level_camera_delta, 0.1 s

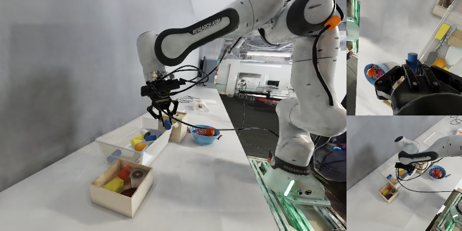R -12 203 564, 28 96 3, -95 28 -11, 28. Camera 366, 2 28 96, 100 -8 0

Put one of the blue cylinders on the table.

R551502505500499504472
